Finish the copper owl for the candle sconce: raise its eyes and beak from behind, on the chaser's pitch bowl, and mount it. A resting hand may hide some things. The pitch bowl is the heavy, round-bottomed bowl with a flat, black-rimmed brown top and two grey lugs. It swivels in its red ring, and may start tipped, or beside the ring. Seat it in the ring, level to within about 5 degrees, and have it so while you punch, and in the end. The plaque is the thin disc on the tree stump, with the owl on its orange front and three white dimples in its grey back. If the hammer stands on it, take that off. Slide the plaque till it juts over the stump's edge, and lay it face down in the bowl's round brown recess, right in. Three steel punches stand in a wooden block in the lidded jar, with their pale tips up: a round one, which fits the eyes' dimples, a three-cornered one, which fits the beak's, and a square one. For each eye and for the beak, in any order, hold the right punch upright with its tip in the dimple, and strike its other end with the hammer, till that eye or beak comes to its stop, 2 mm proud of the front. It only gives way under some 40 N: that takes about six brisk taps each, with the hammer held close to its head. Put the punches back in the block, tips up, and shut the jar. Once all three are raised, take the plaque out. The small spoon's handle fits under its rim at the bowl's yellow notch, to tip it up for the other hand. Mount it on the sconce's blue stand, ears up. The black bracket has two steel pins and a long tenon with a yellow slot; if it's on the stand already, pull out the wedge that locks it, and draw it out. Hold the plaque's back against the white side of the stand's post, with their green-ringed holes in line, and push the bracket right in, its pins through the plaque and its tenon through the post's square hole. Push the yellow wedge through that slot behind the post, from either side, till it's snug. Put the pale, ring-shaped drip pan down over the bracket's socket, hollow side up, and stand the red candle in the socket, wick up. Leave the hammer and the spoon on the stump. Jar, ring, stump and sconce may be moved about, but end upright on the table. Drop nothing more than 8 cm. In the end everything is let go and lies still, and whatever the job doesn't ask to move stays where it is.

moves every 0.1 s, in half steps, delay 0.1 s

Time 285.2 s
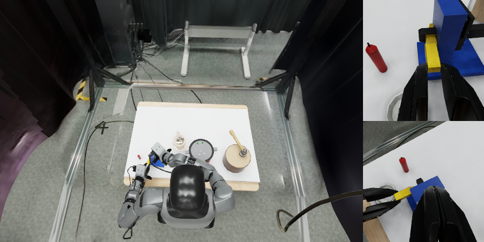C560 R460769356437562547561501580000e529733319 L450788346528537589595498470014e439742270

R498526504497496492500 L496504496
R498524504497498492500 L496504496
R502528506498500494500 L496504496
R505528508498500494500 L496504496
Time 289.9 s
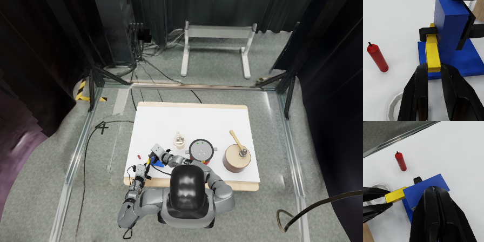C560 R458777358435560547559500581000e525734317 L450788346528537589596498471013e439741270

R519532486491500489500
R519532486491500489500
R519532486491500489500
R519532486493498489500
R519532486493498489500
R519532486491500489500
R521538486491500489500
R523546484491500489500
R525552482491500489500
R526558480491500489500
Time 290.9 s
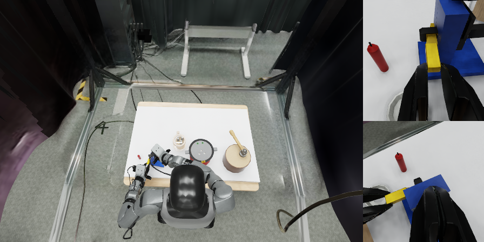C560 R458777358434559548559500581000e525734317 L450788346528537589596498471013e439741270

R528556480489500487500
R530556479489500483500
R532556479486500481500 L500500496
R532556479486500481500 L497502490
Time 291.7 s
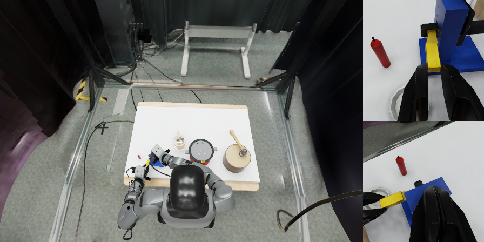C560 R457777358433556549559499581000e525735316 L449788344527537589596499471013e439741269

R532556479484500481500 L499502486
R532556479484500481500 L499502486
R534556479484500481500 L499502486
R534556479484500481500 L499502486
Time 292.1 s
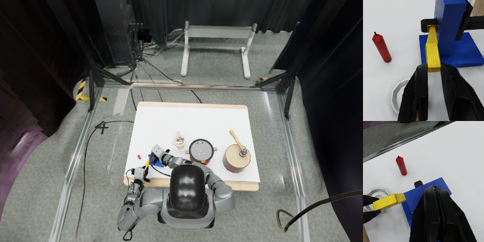C560 R457777358433556549558499581000e525735316 L448788342527537589596499472013e439740267

R532554479484500481500 L501502490
R532554479484500481500 L502502494
R534556479486500481500 L504502498
R534556479484500481500 L504502498
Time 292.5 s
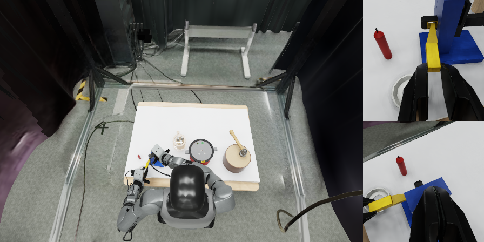C560 R457777358433556549558499581000e525735316 L448789341527537589596499472013e439740267

R532554477484500481500 L504502498
R532554477484500481500 L504502498
R532556479484500481500 L504502498
R532556479484500481500 L504502498
R534556479486500481500
R534556479486502481500
R534554479486502481500
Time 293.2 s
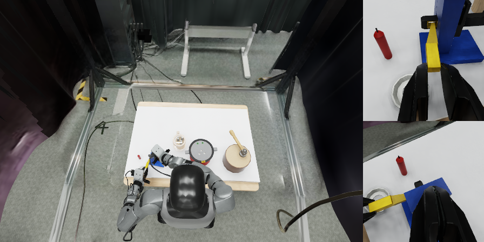C560 R457777358433556549558499581000e525735316 L448789341527537589596499472013e439740267

R534556479484500481500
R532556477484500481500
R532556477484500481500
R532554479484500481500 L497500488
R532556479484500481500 L494502476
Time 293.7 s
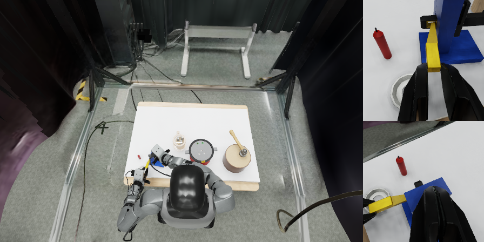C560 R457777358433556549558499581000e525735316 L448789340527537589596499471013e439740266

R525540484484500481500 L495506462496498502490
R515526491484500481500 L501502462498496504490
R509512493485502483500 L509510459496494504490
R504496498487502487500 L513514461494494504490
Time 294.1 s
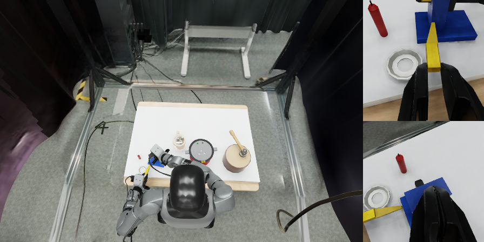C560 R457777358435559547557498582000e524734317 L448793332526544586596498472013e440739262

R519482492494508495514 L516524471496496504490
R533470485498512502506 L517530483496498504490
R550472472505518512507 L511526493
R561482467509524513500 L506514500
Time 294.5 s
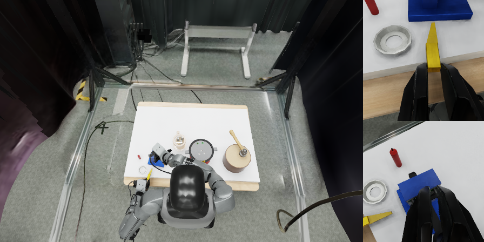C560 R462775357440563549563499578007e528735317 L450798326522549584597499475013e442739260

R552488474511522513500 L502504504
R546486470513520513509 L500502504
R558494473511524513509 L500504504
R552498478509520509506 L500504502
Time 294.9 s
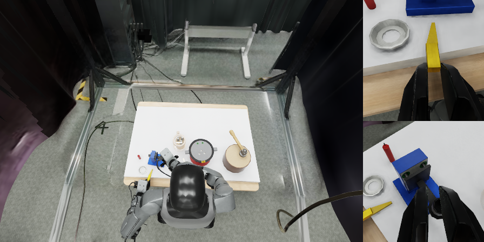C560 R473774352444556561574501567015e539743311 L450800326522548585597500475013e443741261

R548500476507520507505 L500504502
R556512473502524504500
R556518475500522502500e538512469
R550522476494520498500e530508475
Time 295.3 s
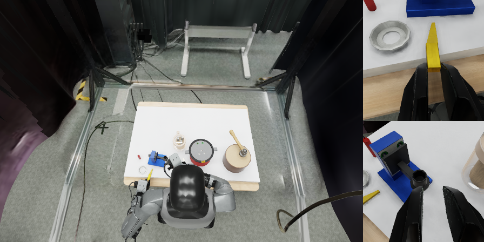C560 R484776349452553570583502555021e547747304 L450800326522547585597500475013e444741261

R554536473488522495500
R554542469484522495500
R556546471483522493500
R556546471481520492500
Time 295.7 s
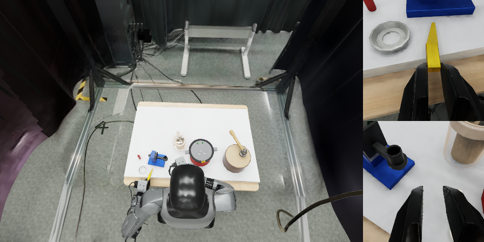C560 R493781346464557574590502543021e552749299 L450800326522547585597500475013e444742261

R552546474481520492500
R535530481486512495500
R527528484488510497500
R529530484488510495500
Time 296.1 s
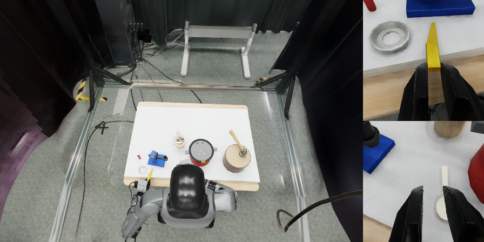C560 R501787343474564572594502533021e554749295 L450800326522547585597500475013e444742261

R529532484488510495500
R525528486490510495500
R515524491492506497500
R508524495494502497500
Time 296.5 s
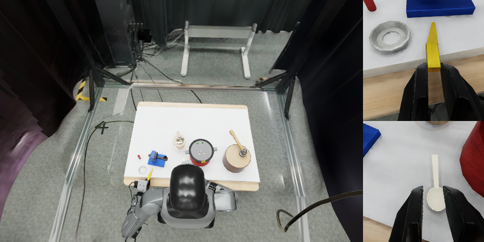C560 R505790342479568570596501528021e555750294 L450800326522547585597500475013e444742261

R504524498
R502522500
R502522500
R500520500
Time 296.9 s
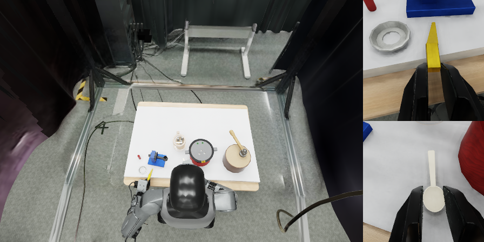C560 R506793343480569570596501526021e554750294 L450800326522547585597500475013e444742261

R502514498
R502510496
R502506494
R501506492
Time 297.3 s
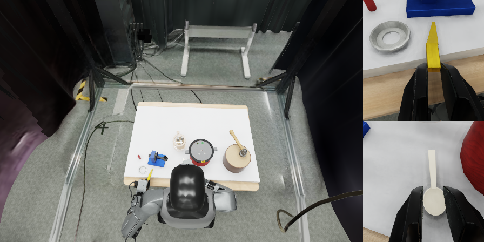C560 R506795343480569569597501526021e553750294 L450800326522547585597500475013e444742261

R501506492
R501506492
R501506492
R501506492
R501506492
R502506494
R502504494
R500504496
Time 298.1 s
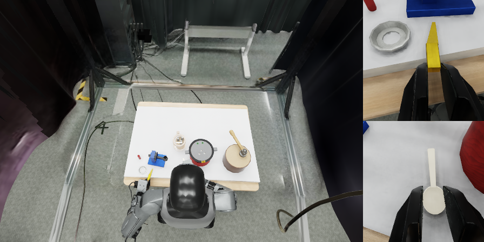C560 R506795343481570569596501526021e553750294 L450800326522547585597500475013e444741261

R500504496
R500502496
R500502496
R500502496
R500504496
R500502496
R500502496
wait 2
R499512508498502500500 L502496504500504500490
R497522516 L506492505
R500526522500504498500 L509490507500508500490
R502518522 L507490507502506500490
R501516518 L507492507502510498490
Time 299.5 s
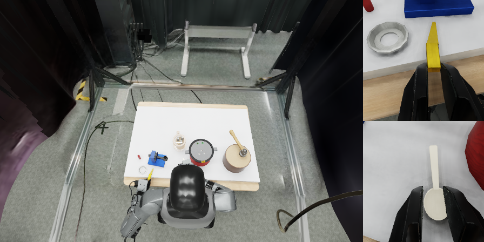C560 R505798345481571568597501526021e551750295 L451800327523549584596500473013e443741261

R501514516 L509494511502510498490
R501514516 L509494513504510500490
R499512516 L507494515504510500490
R499510510 L505494512502508500490
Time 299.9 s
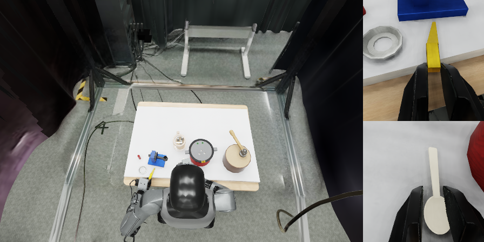C560 R505801347482570569597500525021e549750296 L453800328528549583595500469013e442741263

R502508504 L503498508
R506508500 L500502504
R506508500498502498479 L500502504
R506508500498502498479
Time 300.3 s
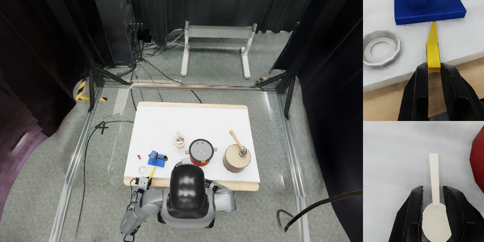C560 R504801348481569570597501525016e548750297 L453800329530548582594500466013e442742264

R504508496496500498491
R502508496496500498494
R502508496496500498494
R504506496496500498494
R504506496
R502506496
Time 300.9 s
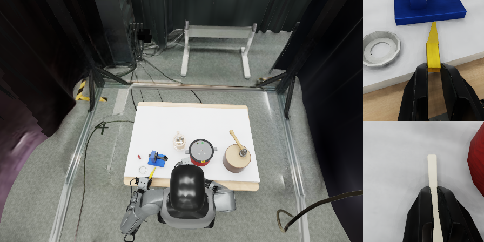C560 R504801349482569570597501524007e548750297 L453800329530548583594500466013e442742264

R504506496
R504506496
R504506496
R504506496
R504506496
R504506496
R504506498
R502504498
R502504498
R502504498
R504486496 L500498500502500500514
R503466494498498500494 L500498500502500500514
R502432478500490502494 L500496502502502500511
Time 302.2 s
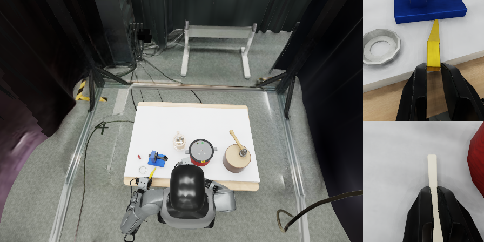C560 R505800348482571569597500525007e550750297 L453801329530548582594499466020e442742264

R498402470502482506494 L498494504
R503388462502480506494 L498494502
R503386462501482508494 L498494502
R519392468501492510494 L496466498
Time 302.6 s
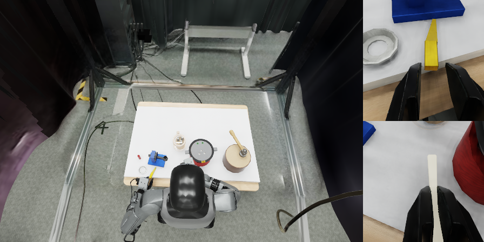C560 R508787342477571566594499534007e559747296 L454801329531548582594499465025e442741264

R538400475501502508494 L496436494
R554430477501514508494 L519418508519514508500
R564456479501522508494e554470467 L541414531533526515500
R579480479503530508494e556466451 L563424537546542526500
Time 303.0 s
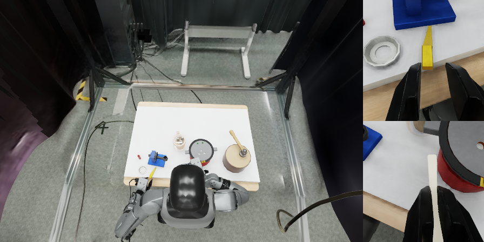C560 R517774336477572565595501532007e568743293 L454794327533549581592503461026e439736261

R583488483505534508494 L571428534551550530500
R563496489505528508494 L579432536553556532500
R543496505509520507494 L583434531553558532500
R517502513508510505494 L583434529553558532500
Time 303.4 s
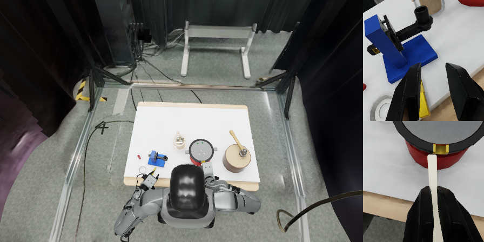C560 R531774331487573567599503515007e576737284 L467782334551534579571536439026e437737264

R509510515506506503494 L582436525551556532500
R503508514506504502494 L582438521549556532500
R503504508 L580438521549554530500
R502498506 L580442521553554530500
